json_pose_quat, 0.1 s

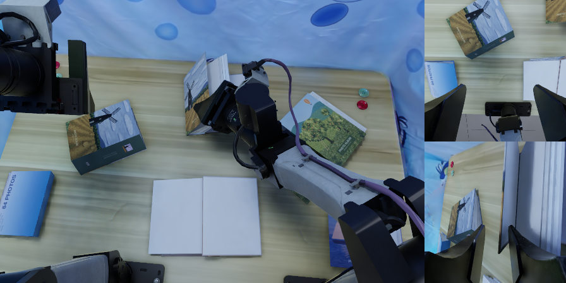R 376 67 109, 70 59 -40, 16 -67 -73, 30. L 270 276 302, 47 1 -88, 0 -100 -1, 86. Camera 56 0 719, 36 6 -93, 8 -100 -4
{"right": {"position": [0.376, 0.067, 0.109], "rotation": [0.397, -0.831, 0.088, -0.380], "gripper": 0.030}, "left": {"position": [0.270, 0.276, 0.302], "rotation": [0.004, -0.970, -0.001, -0.245], "gripper": 0.086}}

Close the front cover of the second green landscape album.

{"right": {"position": [0.377, 0.069, 0.109], "rotation": [0.488, -0.784, 0.082, -0.374], "gripper": 0.044}, "left": {"gripper": 0.087}}
